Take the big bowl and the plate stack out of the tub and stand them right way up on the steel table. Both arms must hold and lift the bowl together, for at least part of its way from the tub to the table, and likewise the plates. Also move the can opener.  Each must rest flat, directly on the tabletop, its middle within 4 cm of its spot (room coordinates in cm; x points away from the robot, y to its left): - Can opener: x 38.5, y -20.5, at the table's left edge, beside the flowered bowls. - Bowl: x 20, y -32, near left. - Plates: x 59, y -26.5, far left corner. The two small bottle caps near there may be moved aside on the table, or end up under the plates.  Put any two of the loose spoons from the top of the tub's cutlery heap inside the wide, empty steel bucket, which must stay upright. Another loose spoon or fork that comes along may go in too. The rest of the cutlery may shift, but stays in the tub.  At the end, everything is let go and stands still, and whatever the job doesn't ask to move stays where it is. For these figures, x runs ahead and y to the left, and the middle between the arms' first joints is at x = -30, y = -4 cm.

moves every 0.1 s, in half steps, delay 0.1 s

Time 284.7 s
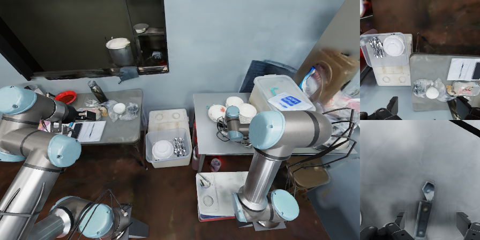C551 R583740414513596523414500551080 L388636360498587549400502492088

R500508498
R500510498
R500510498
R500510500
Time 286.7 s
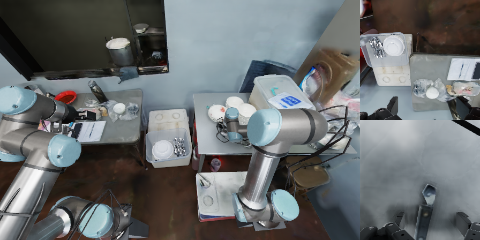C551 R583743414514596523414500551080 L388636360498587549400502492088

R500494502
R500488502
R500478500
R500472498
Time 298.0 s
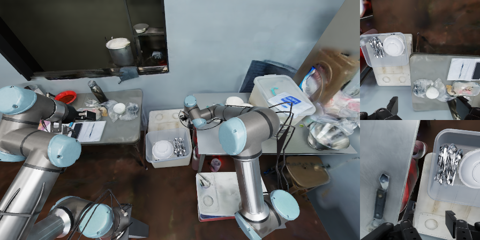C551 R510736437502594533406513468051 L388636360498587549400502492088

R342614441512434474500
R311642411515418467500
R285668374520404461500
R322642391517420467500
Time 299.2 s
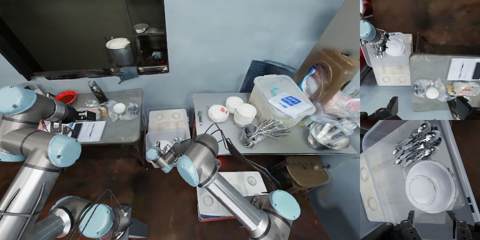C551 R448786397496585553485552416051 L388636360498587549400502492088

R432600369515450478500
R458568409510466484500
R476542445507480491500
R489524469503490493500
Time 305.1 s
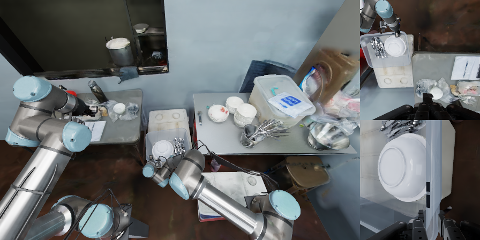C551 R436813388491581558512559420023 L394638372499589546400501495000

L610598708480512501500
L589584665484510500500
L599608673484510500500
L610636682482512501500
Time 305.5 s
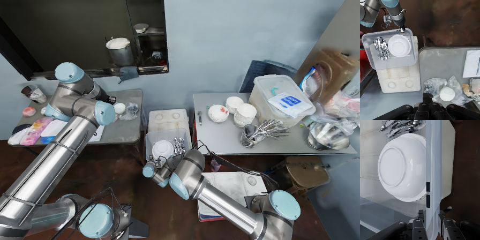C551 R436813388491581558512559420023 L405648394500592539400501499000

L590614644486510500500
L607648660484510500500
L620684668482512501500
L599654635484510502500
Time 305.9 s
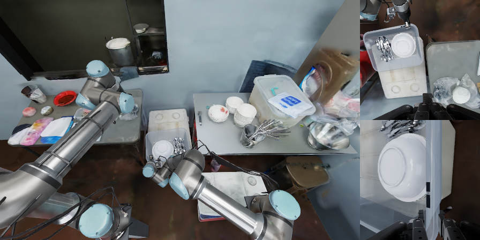C551 R436813388491581558512559420023 L417663414502595532400501503000

L612694643482510503500
L622730641480512503500
L597692611484510502500
L610732611482510503500
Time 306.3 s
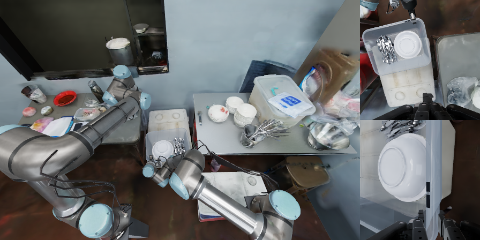C551 R436813388491581558512559420023 L430685431502597525400500507000

L578674577486508502500
L591716579484508502500
L600756574482510503500
L581714557486508502500
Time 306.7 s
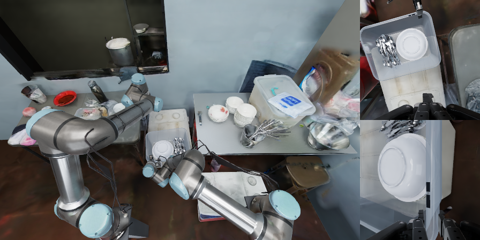C551 R436813388491581558512559420023 L441710443502598518401500511000

L586750550484510502500
L584772536484510502500
L566718524486508502500
L567738514486508502500
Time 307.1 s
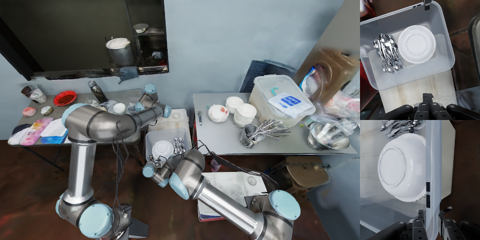C551 R436813388491581558512559420023 L451740449501599512401500515000

L563746501486508502500
L548694497488506502500
L545702489488506502500
L540696482488506502500
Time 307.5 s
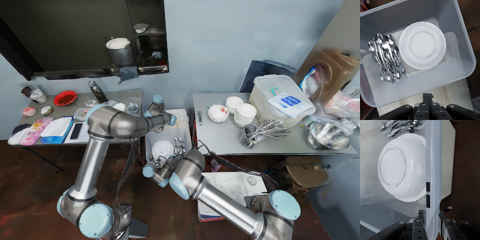C551 R436813388491581558512559420023 L459767450501600506402500518000

L535690479490506501500
L529668475490506501500
L521628479492504501500
L514584486
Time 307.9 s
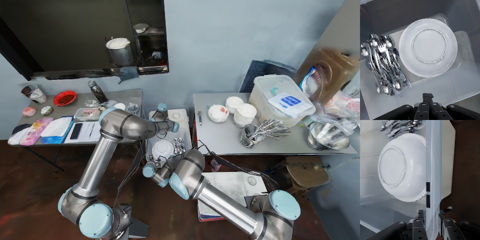C551 R436813388491581558512559420023 L463789448500600501402500520000

L509550491
L505526495
L504514497
L504508499
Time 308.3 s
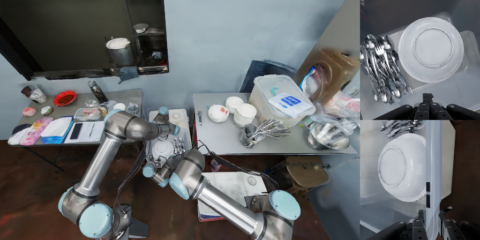C551 R436813388491581558512559420023 L464797447500600500402500521000

L502504500
hold
hold
hold
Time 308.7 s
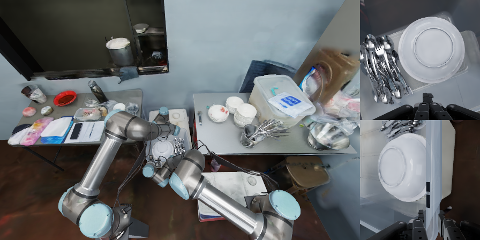C551 R436813388491581558512559420023 L464797447500600499402500521000

hold
L505520505504500499500
L517570516512500498500
L530634528520498497500
L539686531527498494500
L540708526531496493500
L533684517527498494500
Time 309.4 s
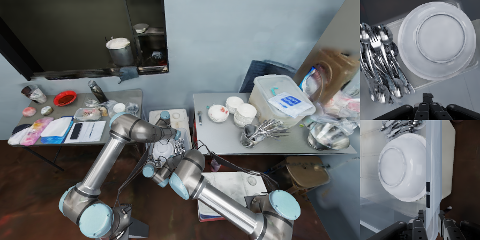C551 R436813388491581558512559420023 L467811450501600507402500521000

L522632509519498495500
L511582504512498498500
L504544501506498499500
L500520502
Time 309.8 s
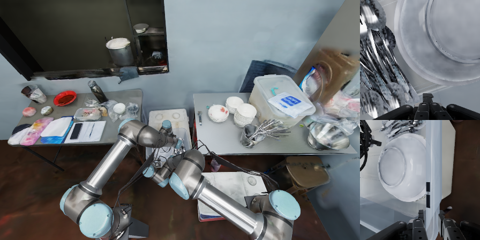C551 R436813388491581558512559420023 L471829451503599516402500520000

L500510500
hold
hold
hold
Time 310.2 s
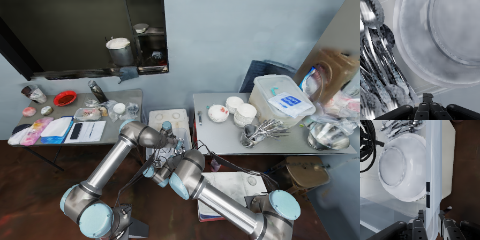C551 R436813388491581558512559420023 L471831451503599517402500519000

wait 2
L500506500
L498516500
L498524500
L498530500
L498524500
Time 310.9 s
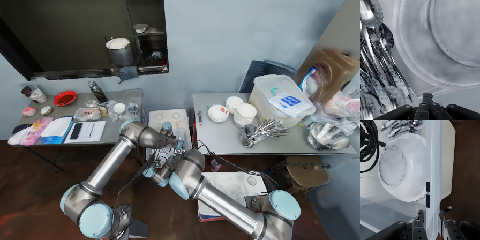C551 R436813388491581558512559420023 L471832451503599517402500519000

L493518497496504501500
L487512494490508501500
L482508490486512502500
L478508489484512502500
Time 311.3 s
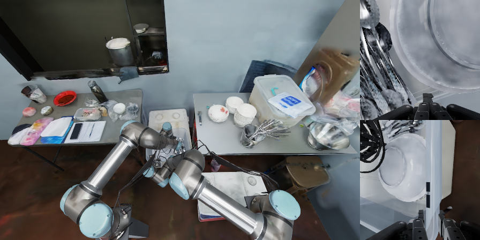C551 R436813388491581558512559420023 L470835451503599515402500520000

L480506491486510502500
L482504490486510502500
L482504490486510502500
L482502490486510502500
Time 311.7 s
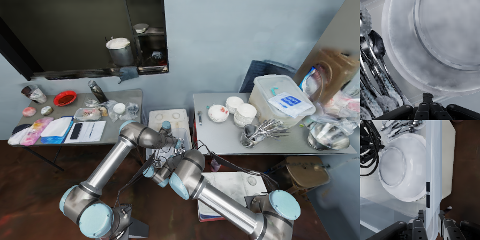C551 R436813388491581558512559420023 L468835450503600509403500525000

L483502492486508502500
L483502492488508502500
L485502492488508502500
L487502492490506501500
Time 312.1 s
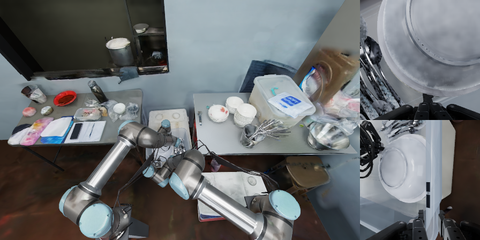C551 R436813388491581558512559420023 L467835449502600504404501528000

L489502494492506501500
L489502494494504501534
L491502493496502501534
L493502493498502500534
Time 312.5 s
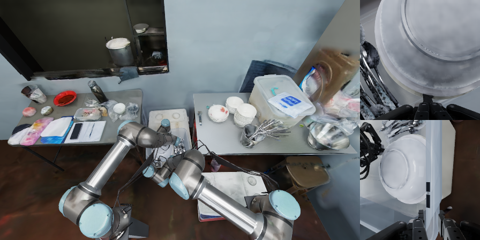C551 R436813388491581558512559420023 L466836448502600500405501531000

L493502491498500500534
L493502491498500500525
L493502493498500500510
L493500493
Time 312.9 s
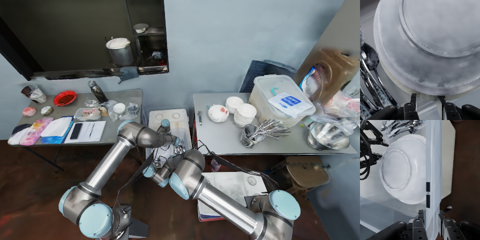C551 R435813388490581558512559420023 L465836447502600500405502531034

L493502491
L492502489
L492502487
L492504487
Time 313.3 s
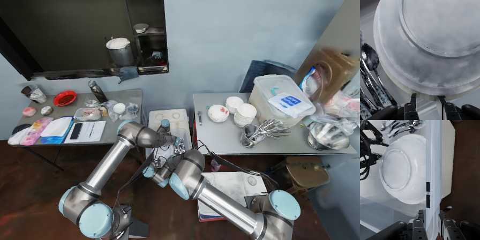C551 R435813388490581558512559420023 L465836447502600500405502531034

L492504487
L494504489
R502500502 L494506489
R505500503 L494506489
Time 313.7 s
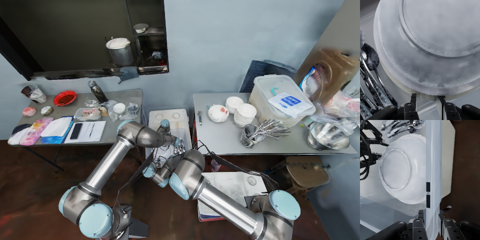C551 R435813387490581558513558420023 L465835447502600500405502531034

R505500503 L494506489
R505500503 L495506491
R505500503 L495506491
R505500503 L495506491
R505500503 L495506491
R505500503 L495506491
R505500503 L495506491
R505500503 L493500491500500516500
R505500503 L492492489505500532500
R505500503 L490488489507500544500
R505500503 L490484487507500549500
R505500503 L492486487508506553500
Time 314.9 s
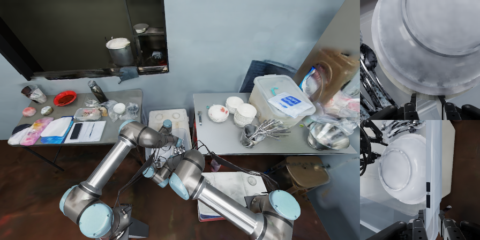C551 R435813387490581558513558420023 L464835447492600503405492531034

R505500503 L492490487506510554500
R505500503 L492492487506520552500
R505500503 L494492487503526548500
R505500503 L494492487496532539500
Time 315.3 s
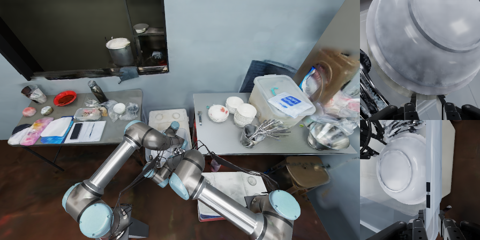C551 R435813387490581558513558420023 L464833446471595507411470534034

R505500503 L494490487489536532500
R505500503 L496486486484536527500
R505500503 L496482488481534523500
R505500503 L494476489483528521500
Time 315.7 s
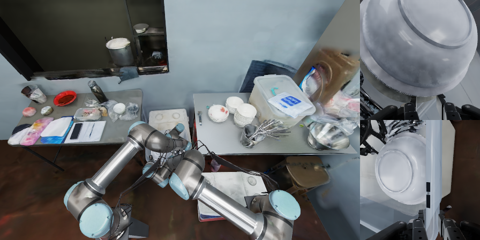C551 R435813387490581558513558420023 L463831445458590510422459547034

R505500503 L495468491484524517500
R505500503 L490460489488518514500
R505500503 L488454488490512512500
R505500503 L484450486491508507508
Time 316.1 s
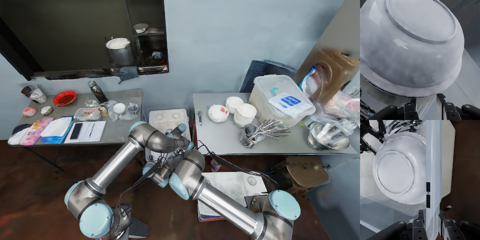C551 R435813387490581558513558420023 L463828444453588509430457557034

R505500503 L480448487493506505508
R505500503 L476448485494502503517
R505500503 L470448486494498503517
R505500503 L463450485494490503524
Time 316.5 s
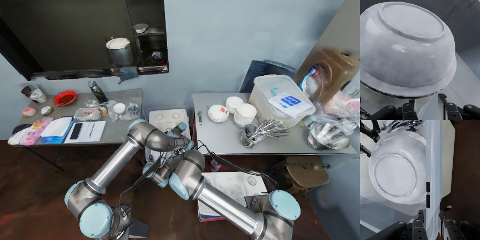C551 R435813387490581558513558420023 L461822442451587508433457560040

R505500503 L459454484495484505520
R505500503 L455456484493478507529
R505500503 L453460485491474509524
R505500503 L455466482495466507521
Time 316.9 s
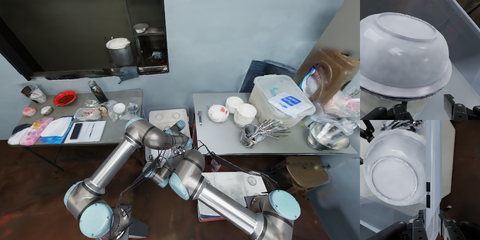C551 R435813387490581558513559420023 L457817440449586503430457557059

R505500503 L461472484501456506516
R505500503 L466476479505450505512
R505500503 L470480476507446505505
R505500503 L474482474507442507505
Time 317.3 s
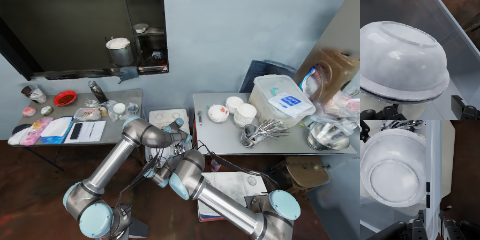C551 R435813387490581558513559420023 L452814438447584494423455545077

R505500503 L478482473507442509500
R505500503 L481482470508440511500
R505500503 L483484470508440513500
R505500503 L485486466506440513500
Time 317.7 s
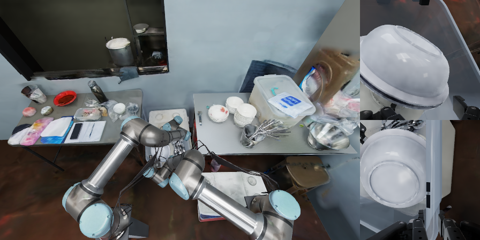C551 R435813387490581558513559420023 L450811435447583484416451524080

R505500503 L485486466506440515500
R505500503 L486486464507440517500
R505500503 L487486466507442517500
R505500503 L490490471504454514500
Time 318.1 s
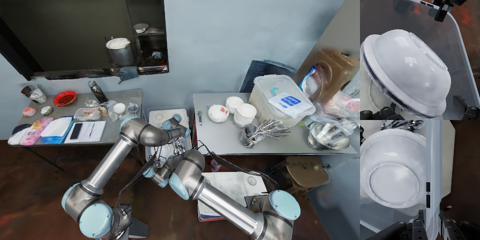C551 R435813387490581558513559420023 L448810431447581473416446501081

R505500503 L492490473504458514500
R505500503 L492490475502460514500
R505500503 L492490477502464514500
R505500503 L494492477502462514500
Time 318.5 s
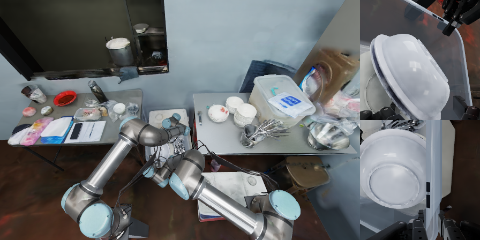C551 R435813387490581558513559420023 L448808428449578465421441485081

R505500503 L497492478504464514500
R505500503 L497492478504466514500
R505500503 L497494482504470512500
R505500503 L500494484502472512500
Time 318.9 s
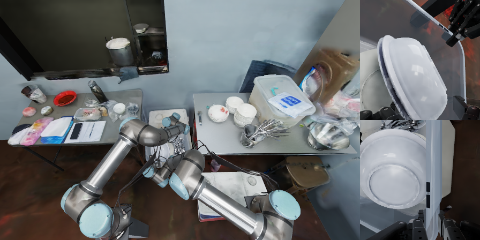C551 R435813387490581558513559420023 L448807426450576459427437472081

R505500503 L500494484501472510500
R505500503 L500496486501472510500
R505500503 L502496488501474510500
R505500503 L500496490501478510500
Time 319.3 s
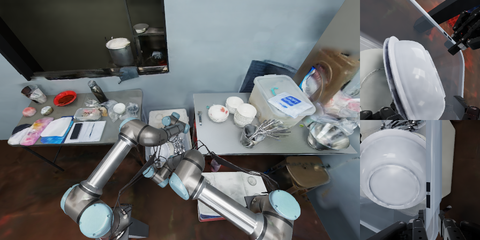C551 R435813387490581558513559420023 L448807424452574454434434463081

R505500503 L500496490501478510492
R505500503 L501496492503480508492
R505500503 L501496492503478508492
R505500503 L501498492503478508490
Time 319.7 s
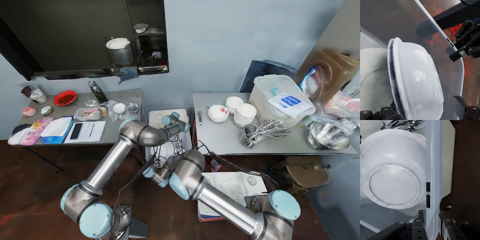C551 R435813387490581558513559420023 L449806423453573450440433457079

R505500503 L500498490501478508495
R505500503 L499498490501480508500
R505500503 L499498490501480510493
R505500503 L499498490501480510494
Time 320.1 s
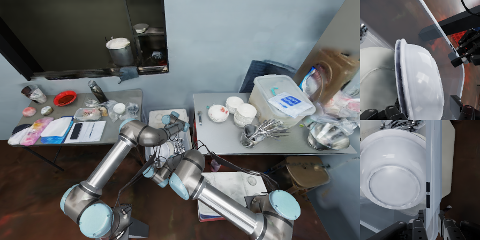C551 R435813387490581558513558420023 L449806422456573448446432451072

R505500503 L499498490501478510494
R505500503 L500498490501476510490
R505500503 L499498490501476510500
R505500503 L497498490501482508460
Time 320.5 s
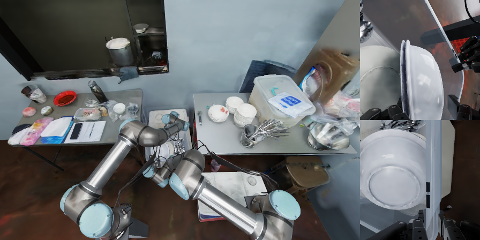C551 R435813387490581558513558420023 L450806421458572445453431445066

R505500503 L497500492501488506460
R505500503 L495500493499492504460
R505500503 L493500493498496502460
R505500505 L495502497498498502460
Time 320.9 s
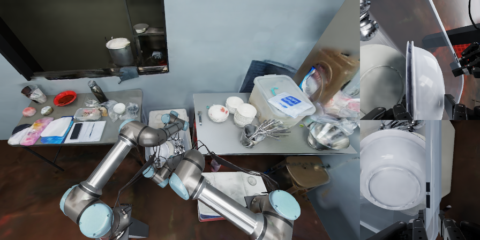C551 R435813387490581557513558420023 L451805421459572444458430442055

R507500507 L495502495498498502460
R507500507 L495502497498498502460
R507498507 L495502497498498500460
R505498507 L495502497
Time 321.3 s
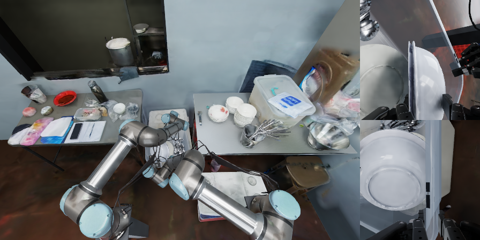C551 R435813387490581557513558420023 L451805421459571443459430442051

R505498507 L495502497
R505498507 L495502495
R505498507 L495502495
R505498507 L495502495
R505498507 L495502495
R505498507 L495502497
R505498507 L495502497
R505498507 L495502497
R505498507 L495502497
R505498507 L495502497
R505498507 L495502497
R505498507 L493490495496500503490
R505498507 L493478493493500505490
R505498507 L493470493493500505490
R505498507 L493460493491500505490
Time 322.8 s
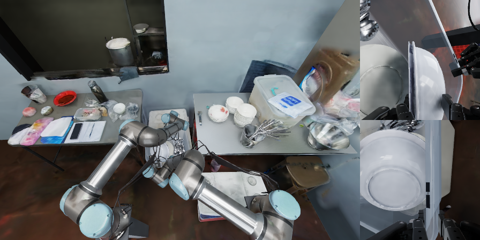C551 R435813387490581557513558420023 L450805421459571442459429442050

R505498507 L493454493491500505460
R505498505 L495460495493500505460
R505498505 L495458497493500505460
R505498505 L498458498495500505460
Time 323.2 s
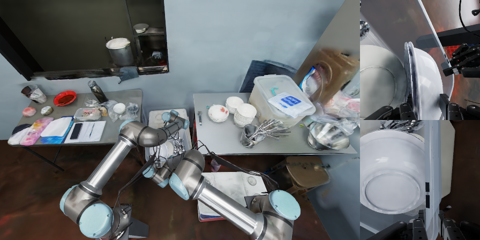C551 R435813387490581558513558420023 L449801420457567440461426445042

R503500504 L498458500494500503460
L500460500496500503461
L500464502498500500463
L500468502500500500466
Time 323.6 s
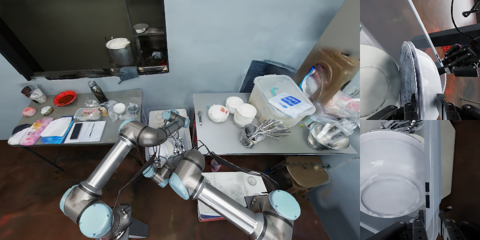C551 R436813388491581558512559420022 L449796419456565438463424447033

L503472504500500500468
L500476500500500500471
L500480498500500500476
L500480500500500500477
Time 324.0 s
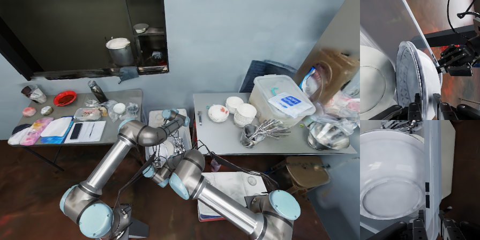C551 R436813388491581558512559420022 L449794420456565438463424447023

L500480500500500500478
L500480500
L500480500498500500490
L500480500
